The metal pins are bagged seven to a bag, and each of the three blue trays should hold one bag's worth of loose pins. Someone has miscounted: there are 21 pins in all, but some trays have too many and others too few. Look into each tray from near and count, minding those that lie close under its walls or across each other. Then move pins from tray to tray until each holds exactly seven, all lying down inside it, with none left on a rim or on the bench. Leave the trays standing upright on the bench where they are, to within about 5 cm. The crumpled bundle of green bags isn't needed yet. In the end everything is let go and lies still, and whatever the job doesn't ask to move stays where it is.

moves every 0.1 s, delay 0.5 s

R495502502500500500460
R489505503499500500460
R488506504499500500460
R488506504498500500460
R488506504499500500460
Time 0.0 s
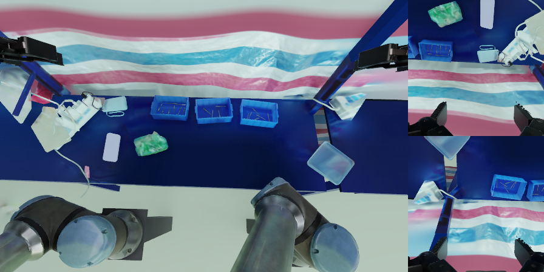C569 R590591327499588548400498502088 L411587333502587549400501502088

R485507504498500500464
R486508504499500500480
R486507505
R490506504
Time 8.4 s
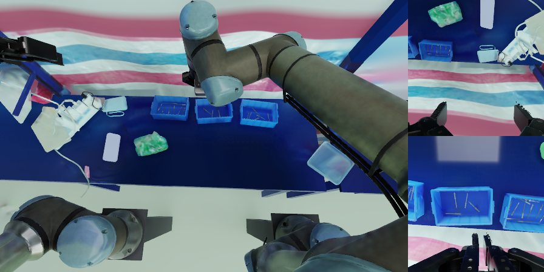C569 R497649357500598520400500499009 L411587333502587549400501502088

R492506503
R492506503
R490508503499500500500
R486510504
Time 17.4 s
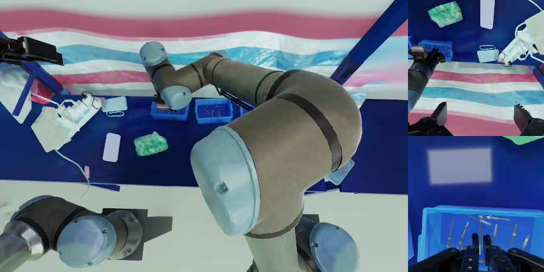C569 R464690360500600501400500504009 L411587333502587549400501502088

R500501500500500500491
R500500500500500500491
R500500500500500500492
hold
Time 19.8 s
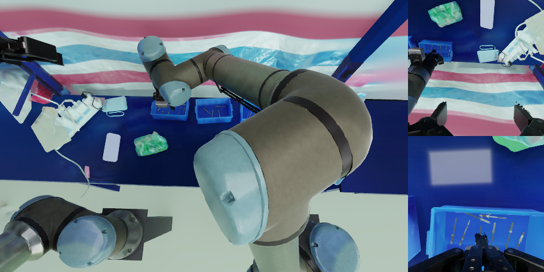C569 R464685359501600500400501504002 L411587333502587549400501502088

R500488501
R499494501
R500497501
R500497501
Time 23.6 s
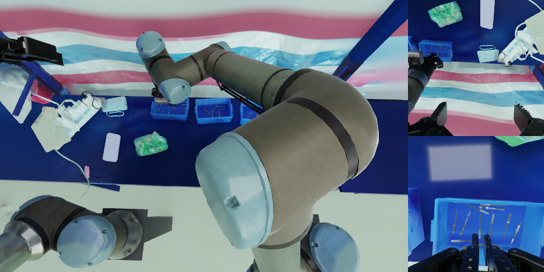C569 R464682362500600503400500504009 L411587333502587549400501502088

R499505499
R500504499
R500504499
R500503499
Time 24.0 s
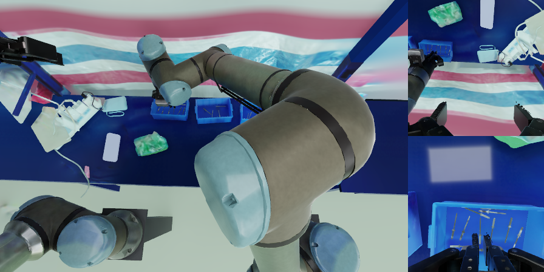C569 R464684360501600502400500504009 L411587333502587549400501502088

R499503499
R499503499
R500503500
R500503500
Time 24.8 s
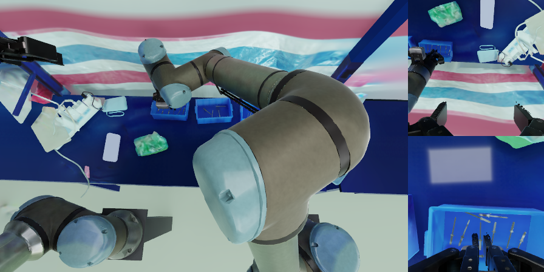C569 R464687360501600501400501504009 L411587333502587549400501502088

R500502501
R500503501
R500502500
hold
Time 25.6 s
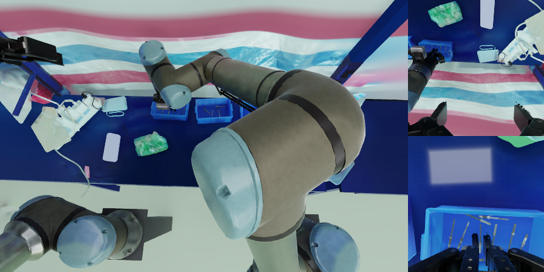C569 R464689359501600501400501504009 L411587333502587549400501502088

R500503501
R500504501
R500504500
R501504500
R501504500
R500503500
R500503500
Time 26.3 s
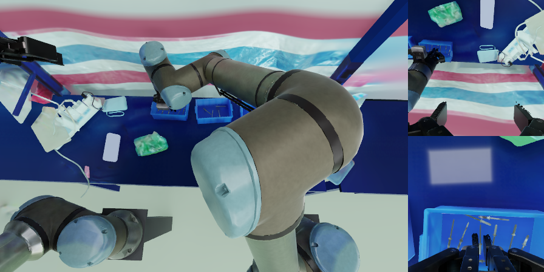C569 R464689359501600501400501504009 L411587333502587549400501502088

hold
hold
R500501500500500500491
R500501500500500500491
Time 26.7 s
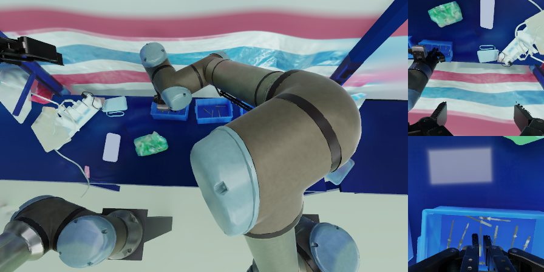C569 R464691359501600501400501504009 L411587333502587549400501502088

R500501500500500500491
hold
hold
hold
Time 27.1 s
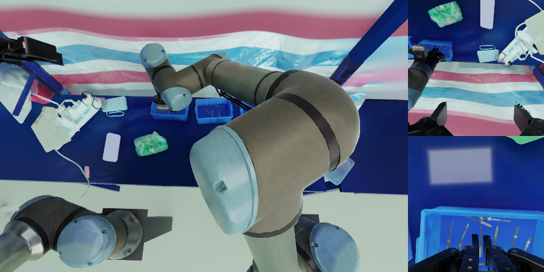C569 R464691359501600501400501504009 L411587333502587549400501502088

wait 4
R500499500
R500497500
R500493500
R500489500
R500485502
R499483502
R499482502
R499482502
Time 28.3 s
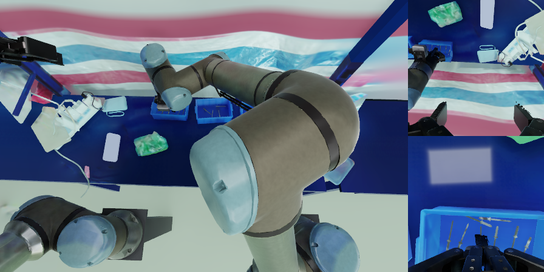C569 R464691359501600500400501504001 L411587333502587549400501502088

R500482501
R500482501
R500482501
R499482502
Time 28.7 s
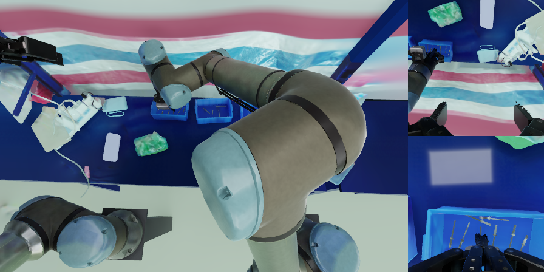C569 R464688359501600500400501504001 L411587333502587549400501502088

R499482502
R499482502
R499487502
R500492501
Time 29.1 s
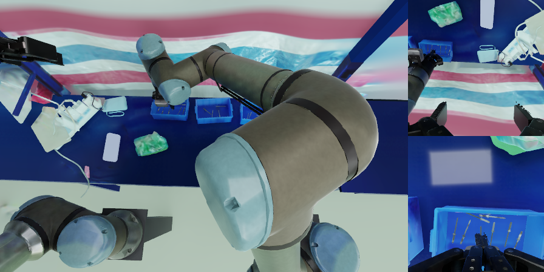C569 R464683359501600500400501504001 L411587333502587549400501502088

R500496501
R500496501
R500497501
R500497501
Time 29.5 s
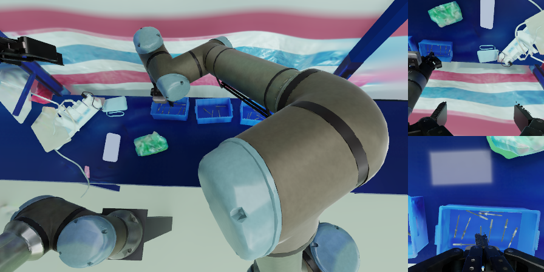C569 R464678359501600500400501504001 L411587333502587549400501502088

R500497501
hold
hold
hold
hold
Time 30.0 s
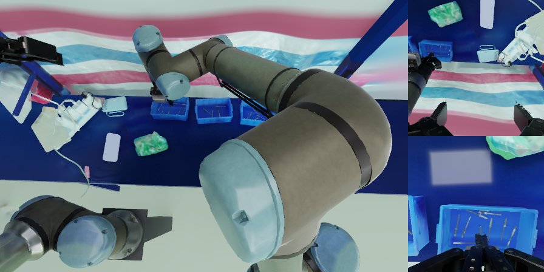C569 R464677359501600500400501504001 L411587333502587549400501502088

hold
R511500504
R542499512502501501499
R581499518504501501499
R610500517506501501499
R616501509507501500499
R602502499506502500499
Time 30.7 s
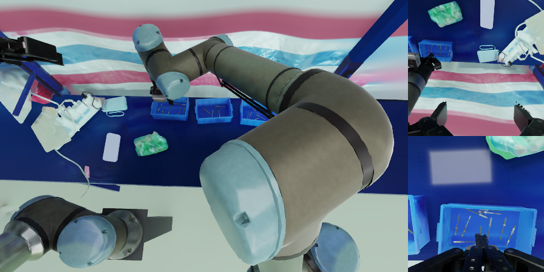C569 R464676359501600501400501504001 L411587333502587549400501502088

R569502495504501499499
R532502496
R508501498
hold
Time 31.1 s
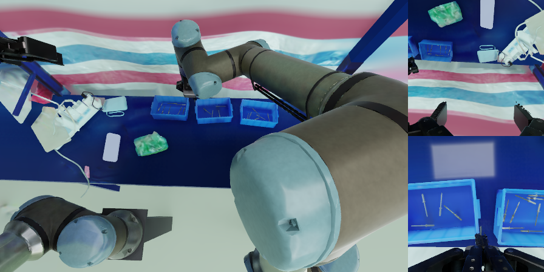C569 R488675364500600505400499505001 L411587333502587549400501502088

hold
R500502499
R500502499
hold
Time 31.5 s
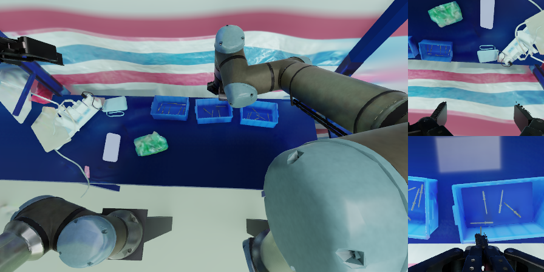C569 R516676364500599511400500506001 L411587333502587549400501502088

hold
R499504495498499500499
R498506490496497500499
R497509486495495500499
R497510487496495500499
R497512488496496500499
R497512489496496500499
R498513491496496500499
R498514492497497500499
R498516494
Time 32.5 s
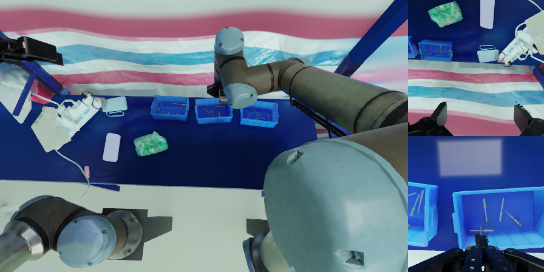C569 R516678360500600507400500502001 L411587333502587549400501502088

R498516495499499500499
R499514497
R499512498
R499510499
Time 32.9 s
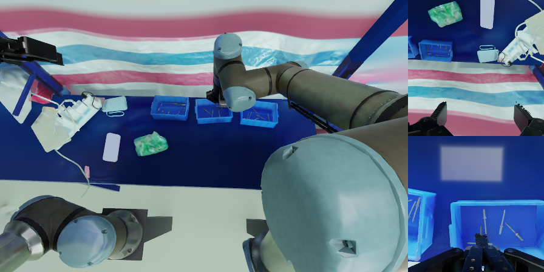C569 R515682357500600502400500498001 L411587333502587549400501502088

R499509500
R500506500
R500504500
R500502499499499500514
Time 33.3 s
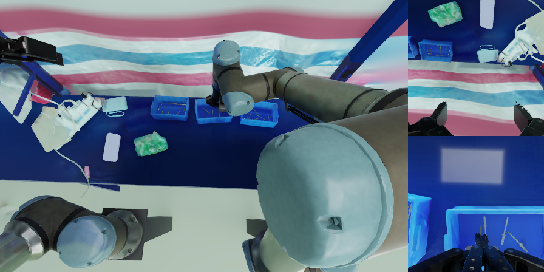C569 R515687355500600501400500497001 L411587333502587549400501502088

R499502500499499500508
R499501500499499500507
R499499501500500500495
R500498500
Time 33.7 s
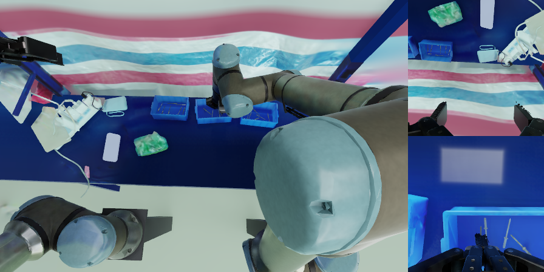C569 R514690355500600501400500496001 L411587333502587549400501502088

R500496501
R500492501
R499489501
R499486501
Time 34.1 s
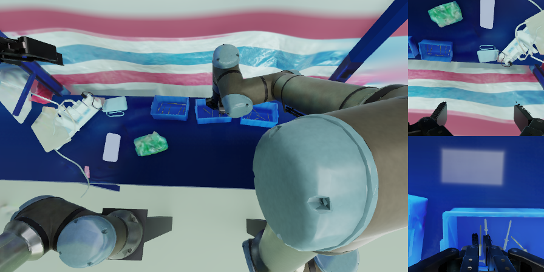C569 R514690355500600500400500496009 L411587333502587549400501502088

R499484501
R500483501
R500482501
R500483501
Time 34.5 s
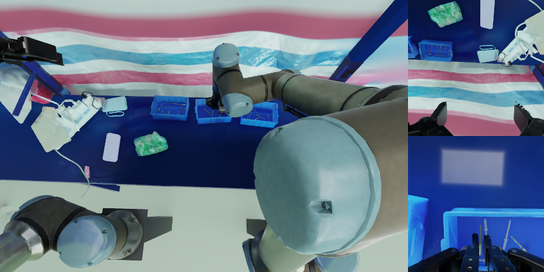C569 R515690355500600500400500496009 L411587333502587549400501502088

R500482501
R500483501
R500483501
R500489501
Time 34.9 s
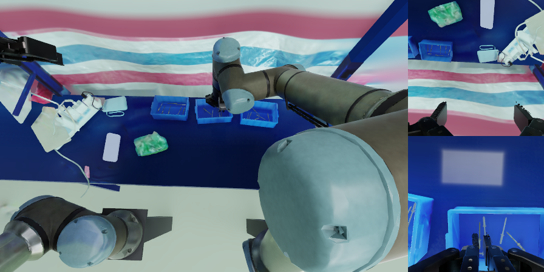C569 R514684355500600500400500496009 L411587333502587549400501502088

R500494501
R500498501
R499498501
hold
